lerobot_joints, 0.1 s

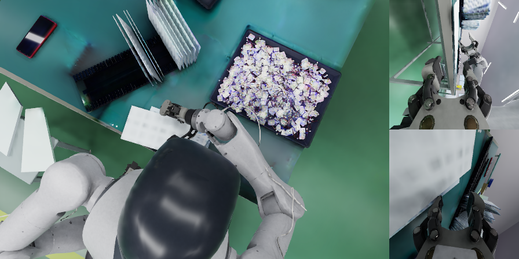R joints -35 -78 15 -85 -154 -33 -35, 315 204 36, -10 80 -59, -7 58 81, 60. L joints 152 -70 -64 -103 23 -51 49, 82 208 10, 99 4 -12, 12 0 99, 47. Camera 133 -14 1195, 15 8 -99, 50 -87 0
{"right_j1.pos": -35.5, "right_j2.pos": -78.1, "right_j3.pos": 15.4, "right_j4.pos": -85.1, "right_j5.pos": -153.9, "right_j6.pos": -32.5, "right_j7.pos": -34.7, "right_grip.pos": 49, "left_j1.pos": 151.8, "left_j2.pos": -70.0, "left_j3.pos": -63.8, "left_j4.pos": -103.0, "left_j5.pos": 22.9, "left_j6.pos": -50.7, "left_j7.pos": 48.8, "left_grip.pos": 39}

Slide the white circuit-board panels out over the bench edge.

{"right_j1.pos": -36.3, "right_j2.pos": -77.6, "right_j3.pos": 15.3, "right_j4.pos": -86.8, "right_j5.pos": -153.8, "right_j6.pos": -33.1, "right_j7.pos": -34.0, "right_grip.pos": 50, "left_j1.pos": 151.8, "left_j2.pos": -70.0, "left_j3.pos": -63.8, "left_j4.pos": -103.0, "left_j5.pos": 22.9, "left_j6.pos": -50.7, "left_j7.pos": 48.8, "left_grip.pos": 38}
